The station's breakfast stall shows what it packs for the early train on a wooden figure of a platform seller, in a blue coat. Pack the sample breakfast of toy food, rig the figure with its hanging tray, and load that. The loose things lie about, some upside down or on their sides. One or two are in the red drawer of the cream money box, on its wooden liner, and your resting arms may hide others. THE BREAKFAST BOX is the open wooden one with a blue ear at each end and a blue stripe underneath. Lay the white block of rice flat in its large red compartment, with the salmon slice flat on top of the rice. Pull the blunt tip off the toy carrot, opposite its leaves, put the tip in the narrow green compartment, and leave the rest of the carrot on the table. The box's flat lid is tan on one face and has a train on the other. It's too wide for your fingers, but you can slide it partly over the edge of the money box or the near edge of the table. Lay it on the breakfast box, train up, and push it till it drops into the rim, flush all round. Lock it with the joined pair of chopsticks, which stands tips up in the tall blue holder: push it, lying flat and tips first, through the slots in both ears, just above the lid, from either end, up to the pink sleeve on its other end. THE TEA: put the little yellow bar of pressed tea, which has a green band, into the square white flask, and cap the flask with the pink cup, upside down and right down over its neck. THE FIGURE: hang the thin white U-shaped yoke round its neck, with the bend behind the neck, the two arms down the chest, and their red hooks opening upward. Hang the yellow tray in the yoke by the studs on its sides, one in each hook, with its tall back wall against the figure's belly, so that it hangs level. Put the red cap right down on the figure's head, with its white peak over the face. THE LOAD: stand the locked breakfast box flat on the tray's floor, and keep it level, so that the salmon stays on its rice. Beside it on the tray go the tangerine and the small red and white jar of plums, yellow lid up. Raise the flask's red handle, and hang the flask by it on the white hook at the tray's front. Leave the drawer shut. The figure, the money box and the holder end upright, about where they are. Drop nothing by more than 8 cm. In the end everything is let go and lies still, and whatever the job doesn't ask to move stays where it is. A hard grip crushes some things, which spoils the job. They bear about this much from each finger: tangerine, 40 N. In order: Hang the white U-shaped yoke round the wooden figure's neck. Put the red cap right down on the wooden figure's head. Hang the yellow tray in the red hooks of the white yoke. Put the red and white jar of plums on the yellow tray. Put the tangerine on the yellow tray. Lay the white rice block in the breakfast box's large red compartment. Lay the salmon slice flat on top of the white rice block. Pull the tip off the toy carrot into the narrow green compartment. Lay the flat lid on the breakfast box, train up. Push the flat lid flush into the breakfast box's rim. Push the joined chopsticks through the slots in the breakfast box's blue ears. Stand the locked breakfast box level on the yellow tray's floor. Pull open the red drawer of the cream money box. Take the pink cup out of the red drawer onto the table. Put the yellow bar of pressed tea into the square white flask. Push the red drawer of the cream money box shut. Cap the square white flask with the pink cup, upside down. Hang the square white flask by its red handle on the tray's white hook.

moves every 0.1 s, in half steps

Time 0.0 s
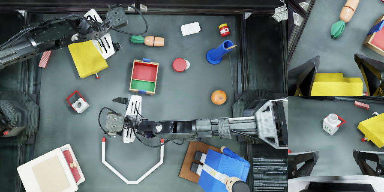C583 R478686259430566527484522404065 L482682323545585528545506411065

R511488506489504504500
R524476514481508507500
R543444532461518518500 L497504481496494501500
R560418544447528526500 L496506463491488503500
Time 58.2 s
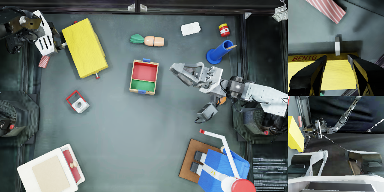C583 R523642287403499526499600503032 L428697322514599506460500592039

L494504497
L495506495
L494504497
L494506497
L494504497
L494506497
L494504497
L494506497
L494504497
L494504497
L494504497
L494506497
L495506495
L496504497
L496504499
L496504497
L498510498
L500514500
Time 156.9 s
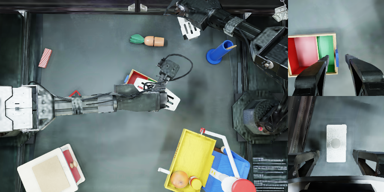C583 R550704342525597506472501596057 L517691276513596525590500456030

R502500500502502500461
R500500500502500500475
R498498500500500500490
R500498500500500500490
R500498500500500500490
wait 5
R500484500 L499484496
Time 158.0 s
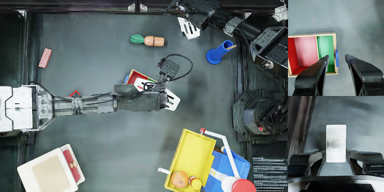C583 R550705342525597506473501596036 L517691276512596525590500456030

R500468500 L495472493
R494432499502496502490 L482450477513496494500
R488398500503492505490 L474424461527494486500
R463374476503474505490 L459438441546490479508
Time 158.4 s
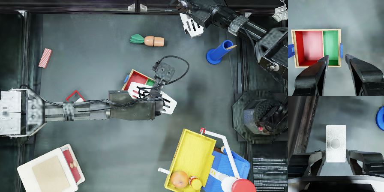C583 R551695341526596506471502596036 L512685273513593536592502461032

R446368448503456505490 L448466433558488477508
R413400411503452505490 L442486434565488476510
R395434389503454505490 L441488442569488477507
R390464378503460505490 L438490447569486477509
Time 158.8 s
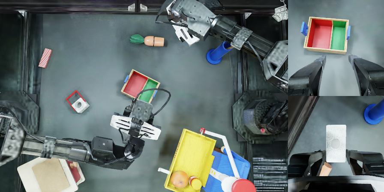C583 R538682326524596512448503585036 L503683261520570569596501472044

R391476377503464505490 L438488447568486479506
R391482375501468504490 L448496459557488485505
R391484375501468506490 L459498467546490489500
R391492373499468504490 L476500488527494494500
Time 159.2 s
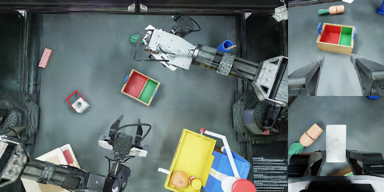C583 R520679305520597517432501573036 L495681253521543588598498478049

R393496373500468502490 L486502500514498500500
R397518376500460502490 L495504503506500503500
R402538380500450502490 L495506503
R426550411500452502490 L495504503
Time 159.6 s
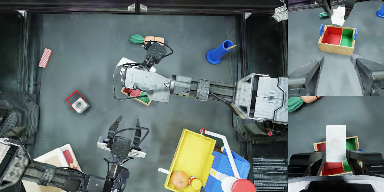C583 R504684285516597521416502555036 L494681253520540589598498478049

R447550441501460504490 L495504503
R470528473501478504490 L495504503
R486510489502490502490 L495504503
R493502495 L497504504
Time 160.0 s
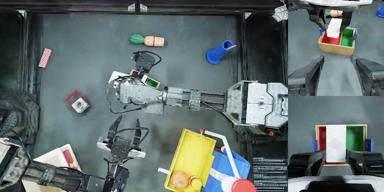C583 R500689280512597523411501545036 L494681253520540589598498479049

R493500493 L497504504
R493500493 L497504504
R493498493 L495504503
R493498493 L497504504
R493498491 L497504504
R493498493 L496502501
R493498493 L498502502
R493496493 L497502504
R493496493 L497502504
R495498493 L495504503
R495498495 L497504504
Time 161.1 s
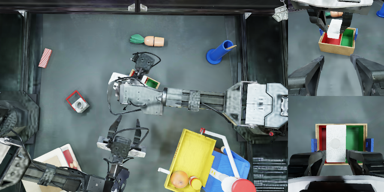C583 R500689279512597523410501544036 L494681253520540589598498479049

R494498497 L495504503
R496498499 L498502502
R498498500 L498502502
R496498499 L497502504
R496498499 L497504504
R496498499 L498504502
R496496499
R496496499 L497504504
R498496500 L498502502
L497502504
L498502502
R498506500 L498504502
R498512500
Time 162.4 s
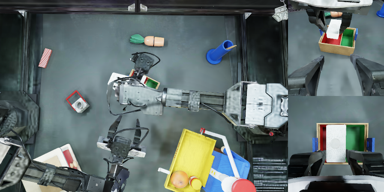C583 R499689279511597523410500543036 L494681253520540589598498479049

R498524500498500498490 L498502502
R502534498 L498502502
R502528498 L498502502
R502526498 L498504502
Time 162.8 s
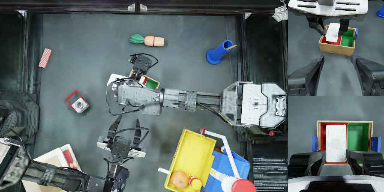C583 R498693279511597523410500543036 L494681253520540589598498479049

R506528499 L498504502
R508526499 L498502502
R508526499
R508524499
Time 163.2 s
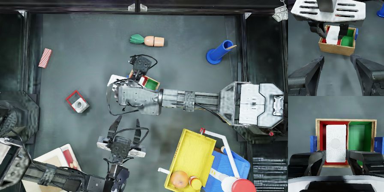C583 R498696279511597523409500542036 L494681253520540590598499479049

R507524497 L498502502
R506522499
R508520499
R509520497
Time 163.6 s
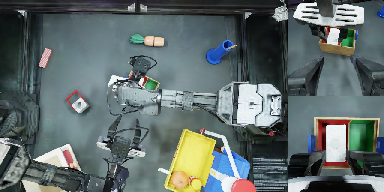C583 R498699279511597523409500542036 L494681254520540590598499479049

R508516499
R508512499
R508508499
R508508499
R508508499
R508508499
R508508499
R508508499
R508508499
R508508499
R508508499
